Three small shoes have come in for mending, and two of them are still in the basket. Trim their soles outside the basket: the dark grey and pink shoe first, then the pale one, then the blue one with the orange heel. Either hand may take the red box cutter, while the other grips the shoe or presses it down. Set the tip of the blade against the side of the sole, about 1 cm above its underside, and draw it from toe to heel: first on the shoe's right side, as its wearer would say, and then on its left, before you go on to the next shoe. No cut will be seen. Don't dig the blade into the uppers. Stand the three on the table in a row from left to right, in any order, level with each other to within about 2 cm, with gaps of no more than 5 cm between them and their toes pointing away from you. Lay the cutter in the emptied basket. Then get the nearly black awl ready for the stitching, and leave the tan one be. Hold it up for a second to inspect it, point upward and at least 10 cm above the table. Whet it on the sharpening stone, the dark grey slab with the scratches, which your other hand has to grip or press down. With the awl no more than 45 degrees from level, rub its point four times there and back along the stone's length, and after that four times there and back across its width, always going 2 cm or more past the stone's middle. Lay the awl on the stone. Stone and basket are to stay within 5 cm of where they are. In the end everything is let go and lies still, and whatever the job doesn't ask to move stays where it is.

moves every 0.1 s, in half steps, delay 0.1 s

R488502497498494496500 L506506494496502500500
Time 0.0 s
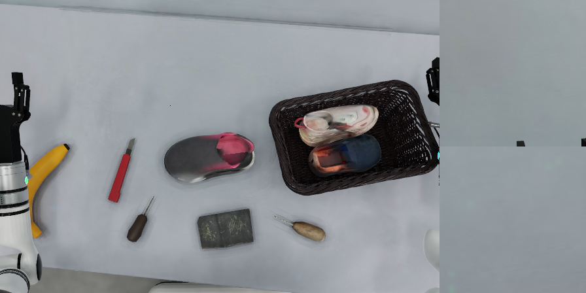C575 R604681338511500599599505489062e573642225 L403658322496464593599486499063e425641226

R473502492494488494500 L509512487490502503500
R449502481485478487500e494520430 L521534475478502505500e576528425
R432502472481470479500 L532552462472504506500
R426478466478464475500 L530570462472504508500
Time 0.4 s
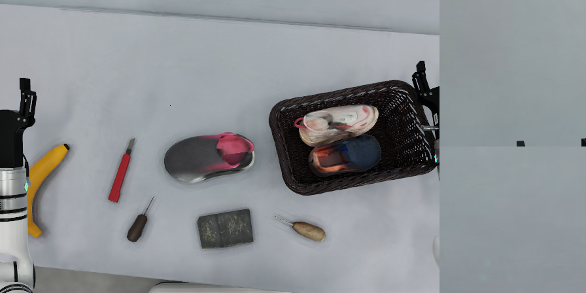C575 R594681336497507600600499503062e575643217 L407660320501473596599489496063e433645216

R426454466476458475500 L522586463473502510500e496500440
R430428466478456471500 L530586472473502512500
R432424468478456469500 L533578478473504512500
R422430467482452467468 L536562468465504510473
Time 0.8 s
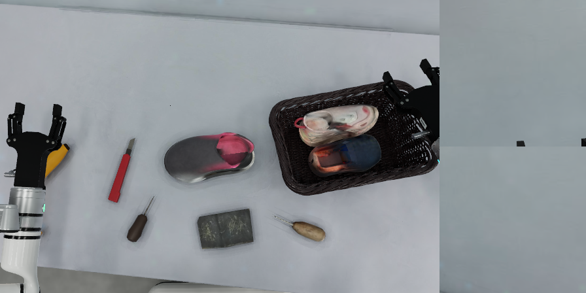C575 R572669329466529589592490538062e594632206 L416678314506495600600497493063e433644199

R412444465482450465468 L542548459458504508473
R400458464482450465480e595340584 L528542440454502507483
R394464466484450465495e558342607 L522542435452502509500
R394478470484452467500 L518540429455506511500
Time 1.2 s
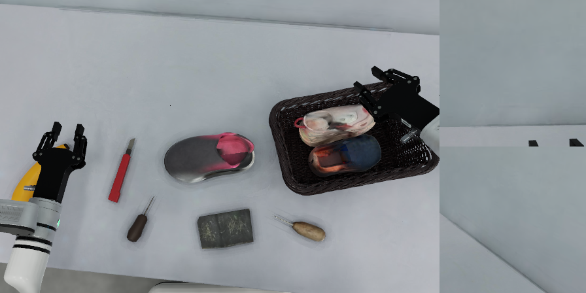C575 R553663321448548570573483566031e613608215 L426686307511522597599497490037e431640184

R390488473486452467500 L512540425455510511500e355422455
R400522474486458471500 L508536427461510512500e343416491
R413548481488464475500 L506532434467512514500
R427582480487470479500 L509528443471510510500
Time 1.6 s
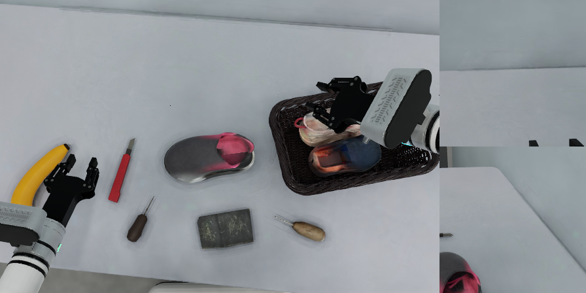C575 R531669314443570543543481588030e609592239 L431694291515553583599498484036e405625178

R431596482487472481500 L509524449473508510500
R428590476483470481500 L515528451473508510500
R420574473483466481500 L521532453471508510500
R418544477483468483500 L522532461472506508500
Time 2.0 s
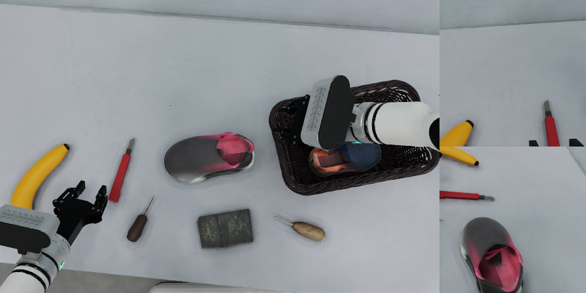C575 R518687309447582522520487597030e595597254 L435701279515571569598500479036e390616189

R422522475483470483500 L522530469474506506500
R441504483489478489500 L517520479482506505500
R459502488492486492500 L511510489490504503500
R484502495496494496500 L504506494
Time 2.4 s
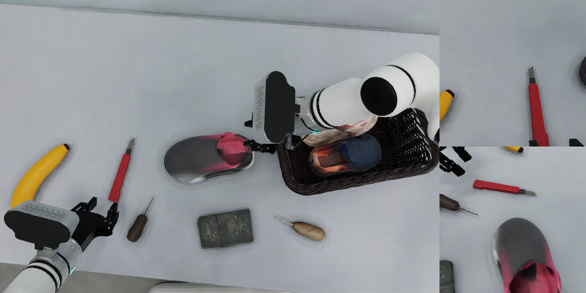C575 R508690306452588507504495600030e582599263 L438705274515580559597500476036e386614199

R492500498
hold
hold
R492508504 L503508518
R487516509 L504518536
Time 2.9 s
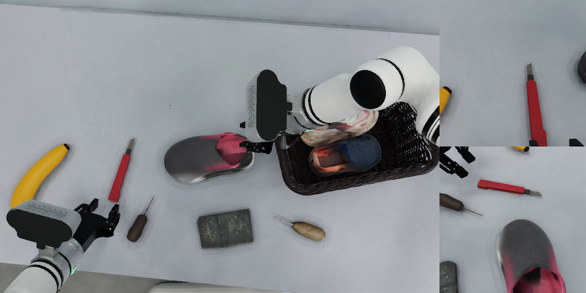C575 R506691306453588505503495600030e578599264 L438706274515580558597500475036e386615202

R477522511 L509524558
R471526512 L512526571
R470530508 L514524559
R472534504 L512524539
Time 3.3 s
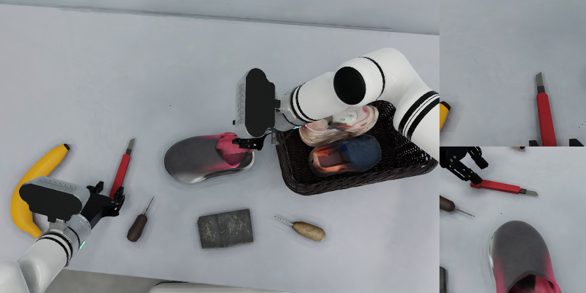C575 R501697308453588505503495600030e571603265 L439712286514580558597500475036e388619211

R478530501 L507522520
R482522499 L507516512
R488514501 L504512506
R492510500 L504508506
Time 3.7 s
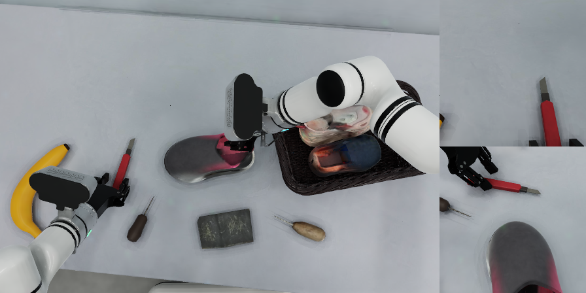C575 R499701309453588505503496600030e566607265 L440716289515581557597500475036e390621215

R494506500 L502504504
R494506500 L502502504
R494504502 L502504504
R494504502 L502504504
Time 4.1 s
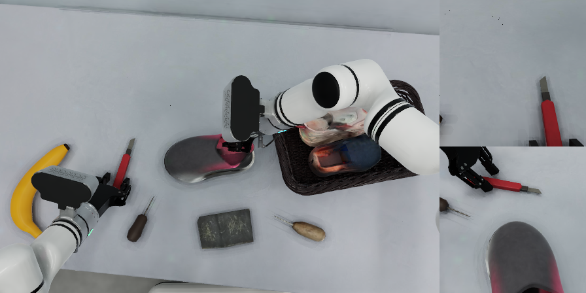C575 R498703309453588505503496600030e565608265 L440717289515581557597500475036e391622215

R494506500 L504504504
R496506500 L502504504
R496504500 L502502502
hold
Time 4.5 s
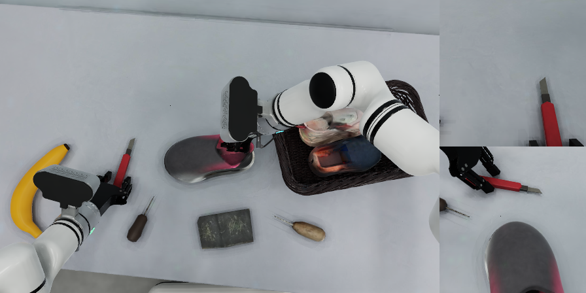C575 R497704309453588505503496600030e563609265 L440718290515580558597500475036e392623215

hold
hold
hold
R500498500500498500470 L500502500500498500464
R500498500500498500470 L500502500500498500464
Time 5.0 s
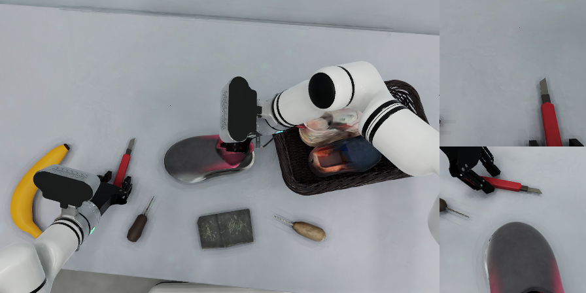C575 R497704309453588505502495600024e563609265 L440718290515580558597500475029e392623215

R500500500500500500483 L502502498500500500478
R500500500500500500492 L498500500500500500482
R500500500500500500492 L498500500500500500482
R500500500500500500492 L498500500500500500482
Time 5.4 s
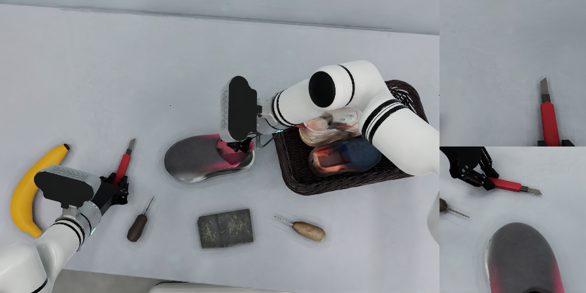C575 R497704309453588505502496600009e563608265 L441718290515580558597500475019e392623215

R500486500 L498484500
R498472500498504500492 L500466498
R496468508494518498492 L502464498504506502490
R495470514488530497492 L504470496508510504490
